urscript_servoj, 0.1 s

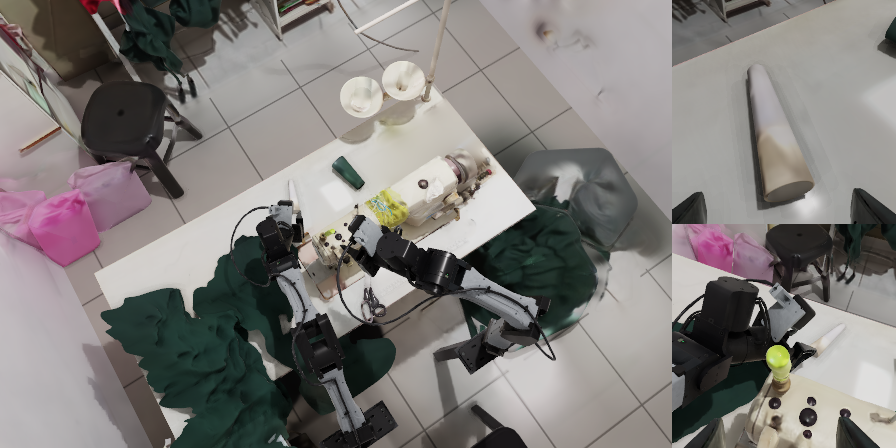R joints 35 96 115 -52 9 6, 394 11 386, 77 34 -54, 40 -91 -1, 45. L joints -8 140 108 -5 26 12, 625 69 70, 64 -54 -55, -59 -80 10, 60. Camera 153 208 1535, 24 -16 -96, -54 -84 0
servoj([0.6063, 1.6808, 2.0090, -0.9138, 0.1545, 0.1089]) # right
rq_move(138) # right
servoj([-0.1350, 2.4521, 1.8874, -0.0909, 0.4598, 0.2171]) # left
rq_move(98) # left

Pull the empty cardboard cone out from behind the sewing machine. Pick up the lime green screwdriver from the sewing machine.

servoj([0.5990, 1.7121, 2.0019, -0.8730, 0.1459, 0.1019]) # right
rq_move(141) # right
servoj([-0.1490, 2.5220, 1.9487, -0.0723, 0.4525, 0.2279]) # left
